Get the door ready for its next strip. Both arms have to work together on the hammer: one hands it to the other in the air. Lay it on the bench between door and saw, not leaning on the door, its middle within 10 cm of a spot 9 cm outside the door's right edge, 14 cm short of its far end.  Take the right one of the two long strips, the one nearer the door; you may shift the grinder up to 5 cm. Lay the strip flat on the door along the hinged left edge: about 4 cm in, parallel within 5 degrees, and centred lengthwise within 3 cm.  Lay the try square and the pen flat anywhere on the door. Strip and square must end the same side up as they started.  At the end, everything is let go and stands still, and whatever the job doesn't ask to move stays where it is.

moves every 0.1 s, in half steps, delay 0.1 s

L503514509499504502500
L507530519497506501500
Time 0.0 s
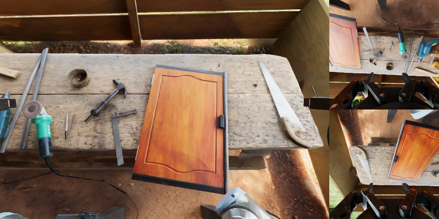C564 R605596303502586550400503498088 L394596299500585552400503496087

L517564540494514501495
L525594557491520503495
L532626576490526505491
L538650592487532506491
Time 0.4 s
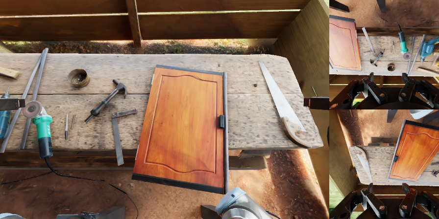C564 R605596303502586550400503498088 L397604304503587550400502502083

L541666601487534506492
L543676607484536506492
L544682608484538506491
L544684608484538506492
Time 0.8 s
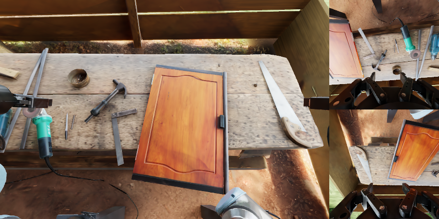C564 R605596303502586550400503498088 L401621315507589545401500515077

L546684609484538506491
L546686609484538506492
L545686611484540506492
L545686611484540506492
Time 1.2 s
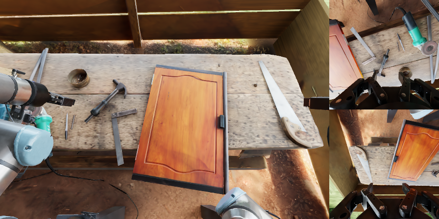C564 R605596303502586550400503498088 L407642328511592537405499530068

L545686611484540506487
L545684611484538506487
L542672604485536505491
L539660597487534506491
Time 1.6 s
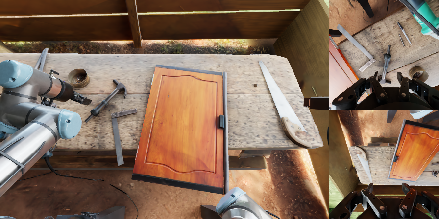C564 R605596303502586550400503498088 L413667343514595528412499547054

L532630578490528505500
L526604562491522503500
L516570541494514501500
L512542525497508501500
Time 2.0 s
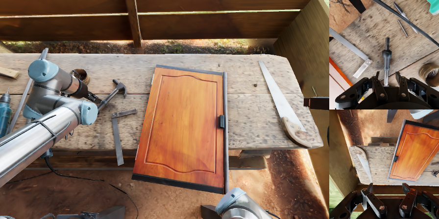C564 R605596303502586550400503498088 L416682352515596522418500557053

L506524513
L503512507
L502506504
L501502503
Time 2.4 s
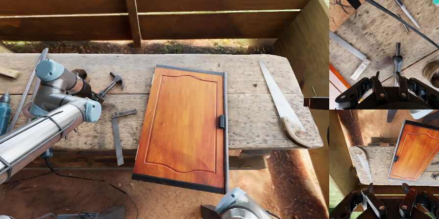C564 R605596303502586550400503498088 L417685354515597521419500558053

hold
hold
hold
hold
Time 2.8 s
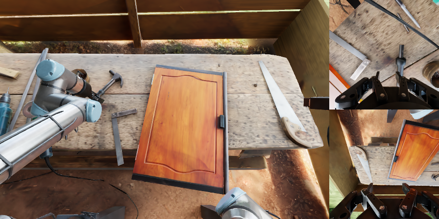C564 R605596303502586550400503498088 L417685354515597521419500558053

hold
L495506518
L490512537
L480524578500496500500
L470534612500492500500
L473554618500492500500
L478572614500492500500
